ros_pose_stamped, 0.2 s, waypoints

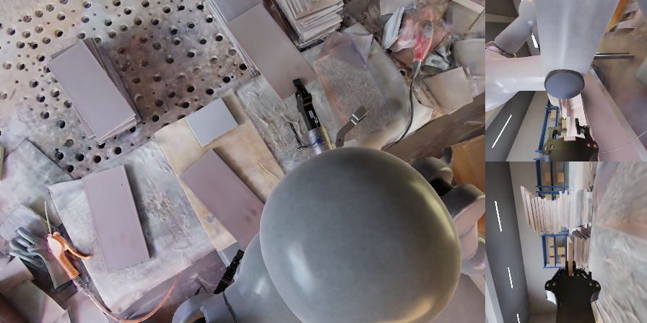R 373 -225 134, 98 -19 -5, -5 2 -100, 10. L 55 141 58, 51 -86 0, 0 0 -100, 35. Camera 134 84 1100, 13 -8 -99, -50 -87 0
right_pose: {position: {x: 0.3732, y: -0.2255, z: 0.1335}, orientation: {x: -0.459, y: 0.560, z: -0.531, w: 0.440}}
right_gripper: {position: 0.0095}
left_pose: {position: {x: 0.0552, y: 0.1410, z: 0.0579}, orientation: {x: -0.186, y: 0.681, z: -0.683, w: 0.187}}
left_gripper: {position: 0.0348}

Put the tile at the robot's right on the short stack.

right_pose: {position: {x: 0.4190, y: -0.2202, z: 0.1512}, orientation: {x: -0.460, y: 0.548, z: -0.530, w: 0.455}}
right_gripper: {position: 0.0000}
left_pose: {position: {x: 0.0546, y: 0.1411, z: 0.0574}, orientation: {x: -0.187, y: 0.681, z: -0.683, w: 0.184}}
left_gripper: {position: 0.0339}
